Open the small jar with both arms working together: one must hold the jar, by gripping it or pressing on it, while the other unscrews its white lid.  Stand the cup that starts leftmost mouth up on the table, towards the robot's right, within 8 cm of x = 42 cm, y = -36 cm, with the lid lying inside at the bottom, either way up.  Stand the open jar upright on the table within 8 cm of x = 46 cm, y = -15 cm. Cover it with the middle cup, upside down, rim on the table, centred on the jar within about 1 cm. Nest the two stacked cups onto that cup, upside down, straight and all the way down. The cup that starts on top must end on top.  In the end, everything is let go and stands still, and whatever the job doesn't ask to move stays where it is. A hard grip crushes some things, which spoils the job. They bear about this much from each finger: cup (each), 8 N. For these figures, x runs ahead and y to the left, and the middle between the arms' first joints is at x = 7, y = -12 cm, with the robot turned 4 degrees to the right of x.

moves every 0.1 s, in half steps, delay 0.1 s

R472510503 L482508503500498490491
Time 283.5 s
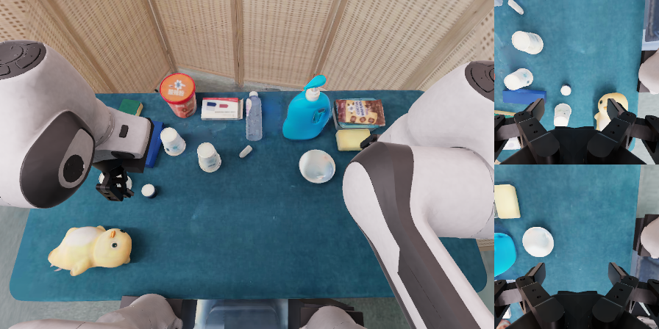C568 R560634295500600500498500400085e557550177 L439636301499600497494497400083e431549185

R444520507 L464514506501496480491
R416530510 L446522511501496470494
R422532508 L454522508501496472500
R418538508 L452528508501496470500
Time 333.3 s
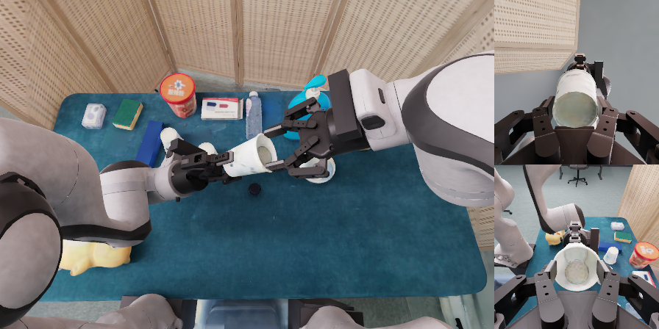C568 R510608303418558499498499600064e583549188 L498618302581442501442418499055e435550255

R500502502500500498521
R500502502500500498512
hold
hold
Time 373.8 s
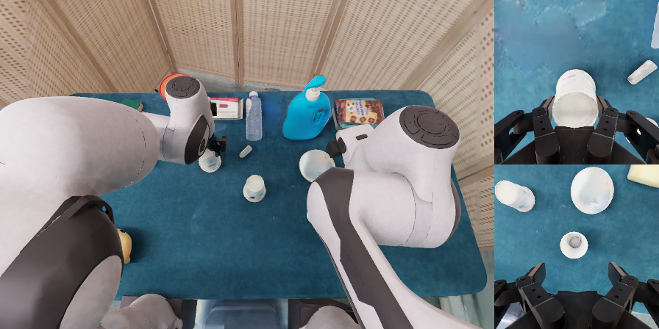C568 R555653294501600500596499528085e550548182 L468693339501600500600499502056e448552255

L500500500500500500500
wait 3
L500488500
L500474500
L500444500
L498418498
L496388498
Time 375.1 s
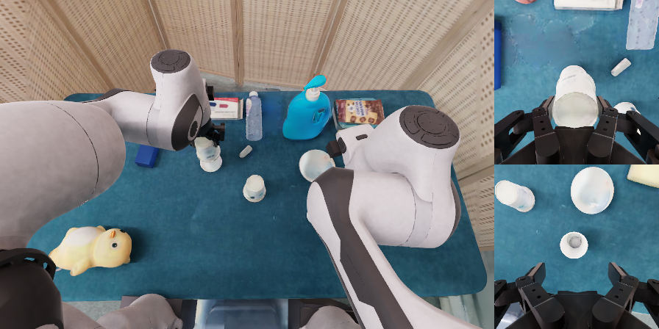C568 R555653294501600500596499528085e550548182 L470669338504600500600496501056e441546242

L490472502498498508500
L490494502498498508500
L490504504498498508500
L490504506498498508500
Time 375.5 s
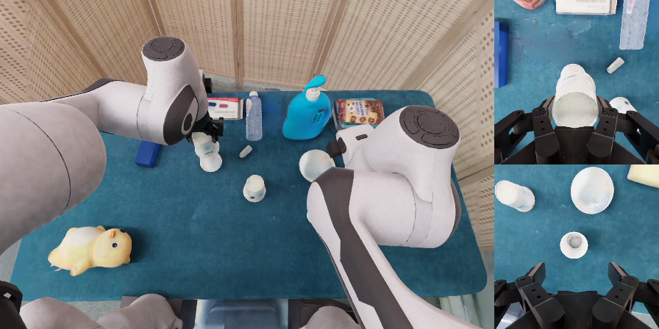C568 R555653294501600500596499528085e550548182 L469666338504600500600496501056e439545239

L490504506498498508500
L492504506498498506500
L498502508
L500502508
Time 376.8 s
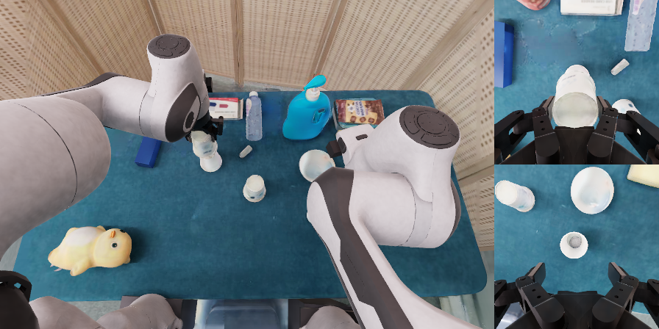C568 R555653294501600500596499528082e550548183 L468667339501600499600499502056e440545240

R424518542500504500490 L430480467500494500500
R432516539 L442480467
R426520544500506500500 L438476459
R422522548500508502500 L436476453504498498500
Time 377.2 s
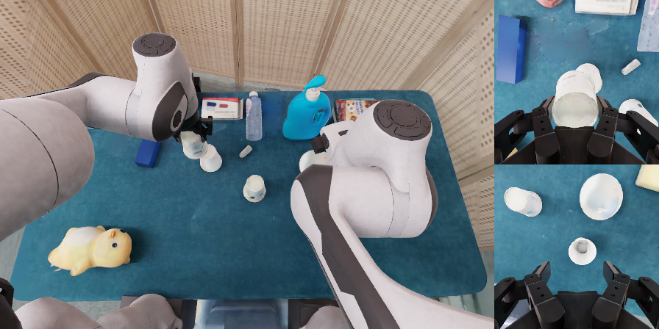C568 R546655298501600499596499529072e550546189 L460666338499600498600501506056e437544237

R415522554502510502500 L427474448504498498500
R432518543502508502500 L442478455
R428520544502508502500 L440476453502500496500
R424520548502508502500 L438476451502500496500
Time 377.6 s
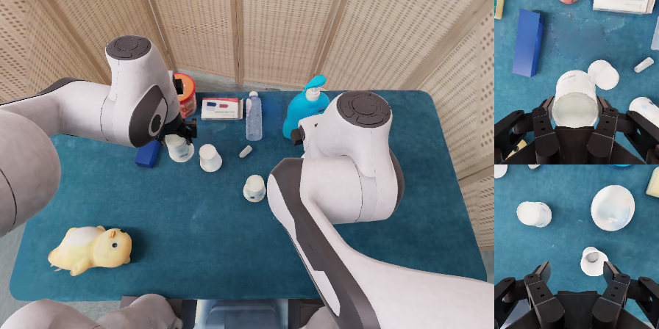C568 R537658303501600499596499527072e550544197 L450663334499600499600501509056e433543231

R412520552502510502500 L429476449
R428516544502508502500 L446480457
R426518544500508502500 L444480455504502496500
R424520548502508502500 L440478453504500496500
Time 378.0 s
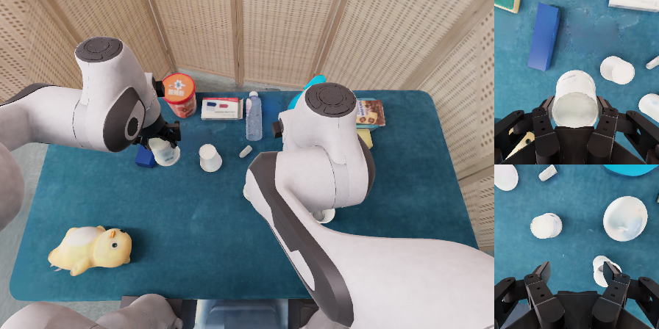C568 R527660308500600499597500525072e550543206 L441661330499600499599501512056e429542226

R415522554502508500500 L431478449
R432518545502506498500 L446482457
R430520545502506498500 L446480455504502496500
R426520550502508500500 L444480453504500498500
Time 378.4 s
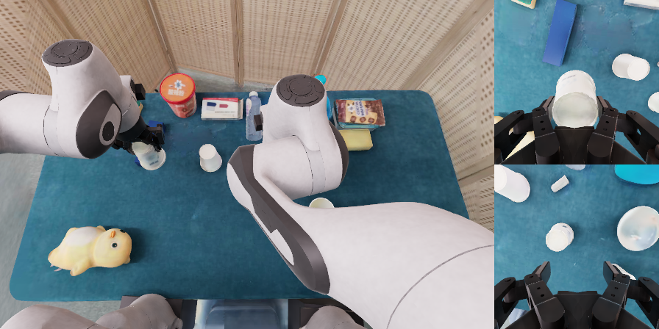C568 R516662313500600498597501522072e549543215 L431658326499600499599501514056e426542220

R417522556504508500500 L433478449
R432518545504506500500 L450482456
R428520548504506500500 L460484462504502496500
R424520550502506500500 L468488466
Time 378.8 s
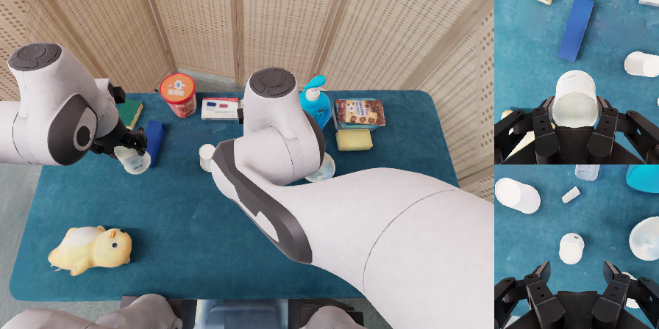C568 R506665319500600498598501520072e549544226 L422655321499600499599501517056e424543214

R413520554504506500500 L470490465
R428516546504506500500 L479492471
R424518546502506500500 L489494477504504498500
R420518550502506500500 L497496480504506498500
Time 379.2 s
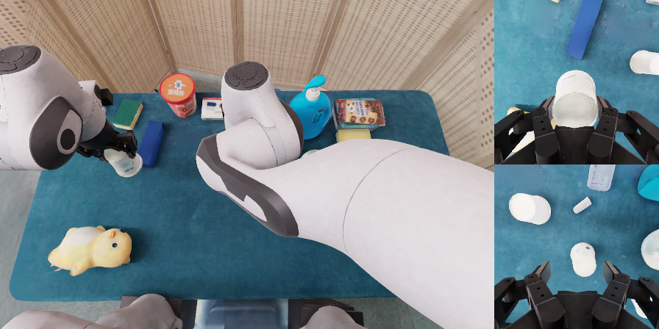C568 R497667324500600498598500518072e548546235 L418655320499600499598501518056e423543211

R411520554502508500500 L501498482502506498500
R428514544502506500500 L503498482502506498500
R426518544502506500500 L501498484502506498500
R426520546502506500500 L501498486
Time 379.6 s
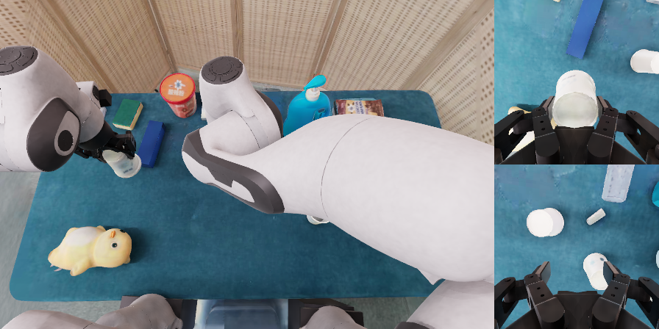C568 R487670329499600499599501517072e547550245 L418655319500600499599500516056e423543210

R416522552502508498500 L502498490
R434516541500506498500 L502498494
R438528539500506498500
R446536539502506498500
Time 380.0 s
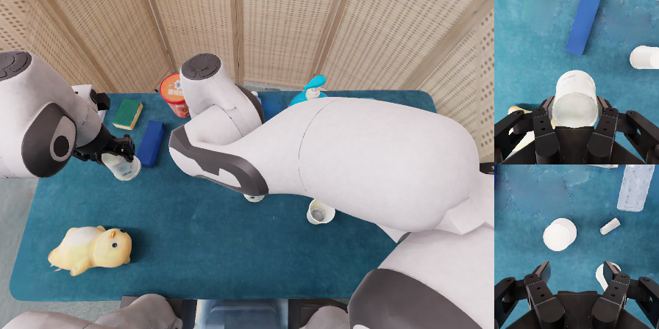C568 R477675334499600499599501514072e544555254 L418654317501600500599499515056e423543208

R450540537502506498500 L500502504
R454538532502506498500 L500502506
R457530530 L498502506
R469524526 L498502504
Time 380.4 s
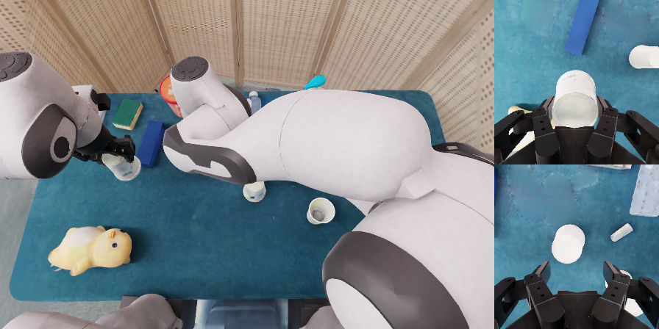C568 R472681337500600498599501513072e541560260 L419654317501600500599500514056e423543207

R477518521 L498502504
R483514517506504500500 L498502504
R485512517506504500500 L500502506
R485510515506504500500 L500502506
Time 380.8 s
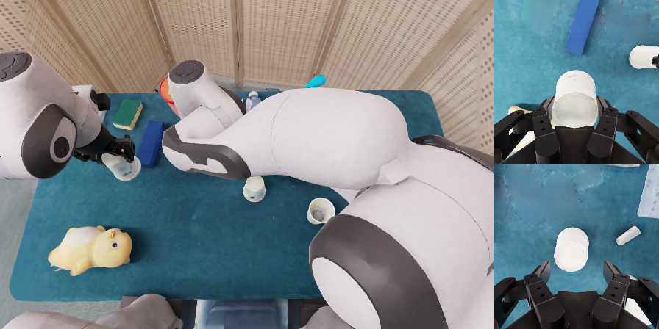C568 R471685338500600497599500512072e540562263 L419654317501600500599500515056e423543207

R485510515506502502500 L500502506
R485510515508502502500 L500502506
R485504515508502502500 L500502504
R485500515508502502500e502506508
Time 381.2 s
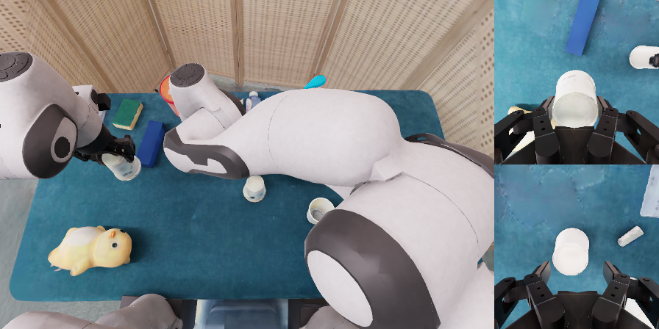C568 R471687338501600497599500512072e539564264 L419654317500600500599500515056e423543208

R485494515506502502500e504504506
R485492513506502502500
R483490513506502504500
R485490511506502504500
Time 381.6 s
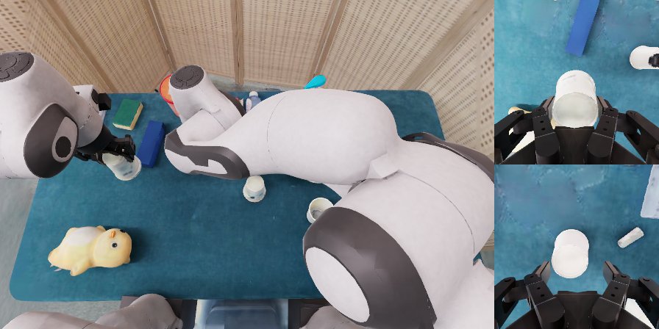C568 R471688338501600498599499512072e539564264 L418654317500600500599500515056e423543208

R486490509
R492494506
R498498504
hold
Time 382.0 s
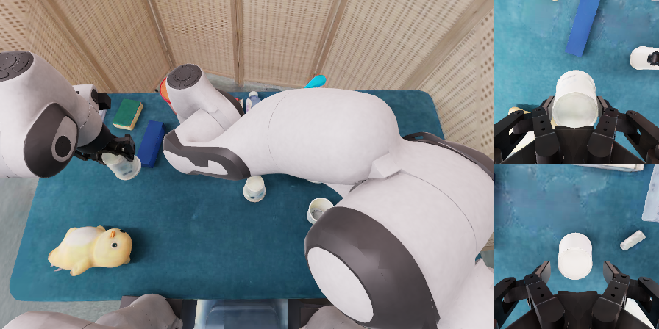C568 R469686340500600500599500511072e540564265 L418654318500600500599500515056e423543208

hold
hold
hold
hold
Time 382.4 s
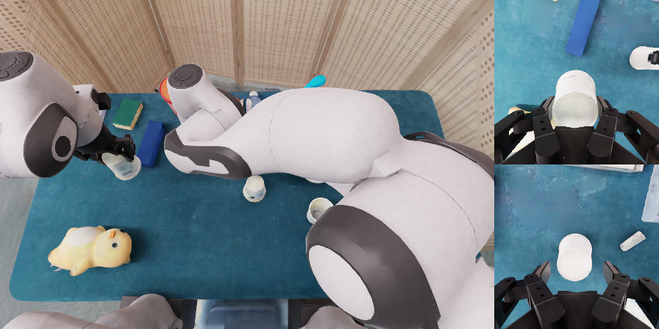C568 R469687340499600500599501511072e540564265 L418654318500600500599500515056e423543208

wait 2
R498504500
R496510500
R494516500
R492520498
R492518500
R492518500
R492518502
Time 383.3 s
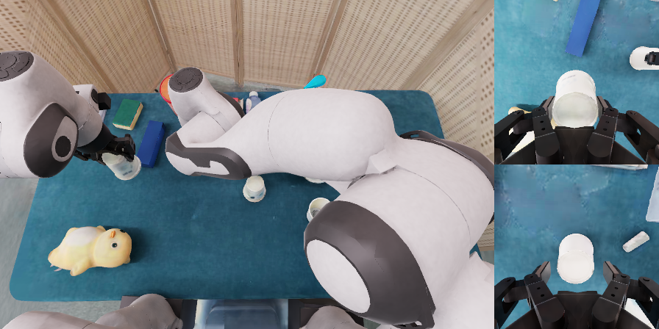C568 R469690339499600500599501511072e539566266 L418654318500600500599500515056e423543208

R492518504
R494518504
R494520504500500498484
R496520504500500498484
